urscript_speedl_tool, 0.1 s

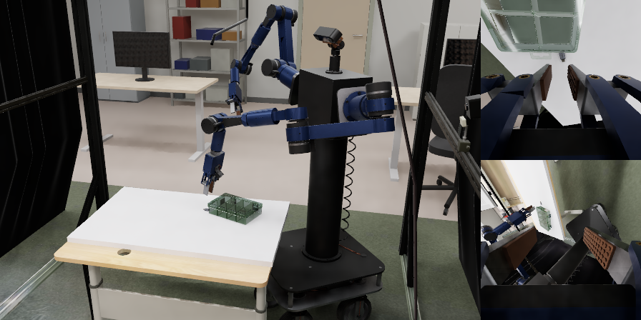R -23 587 2267, 3 68 -73, 38 67 63, 66. L -136 787 1779, -19 97 14, -56 1 -83, 23. Camera 882, 0 34 94, 100 0 0

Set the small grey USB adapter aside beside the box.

speedl(in_tool([0.005, 0.002, 0.013, 0.00, 0.00, 0.00]), a=5) # right
rq_move(32) # right
speedl(in_tool([-0.012, 0.004, 0.003, 0.00, 0.00, 0.00]), a=5) # left
rq_move(173) # left
